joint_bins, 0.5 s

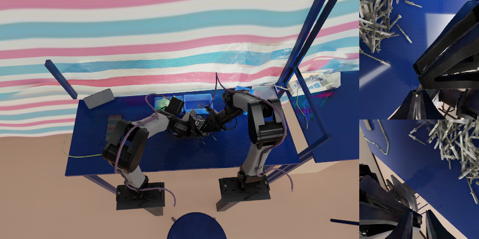R joints 5 104 60 -60 -53 -2, 245 -71 95, -22 79 -58, -10 -61 -79, 12. L joints -31 94 49 -21 47 -33, 222 -48 94, -14 -77 -62, -9 -62 78, 4. Camera -172 44 973, 48 -1 -88, -6 -100 -2

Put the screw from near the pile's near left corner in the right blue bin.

130 126 124 135 127 133 33 128 128 126 132 127 126 0
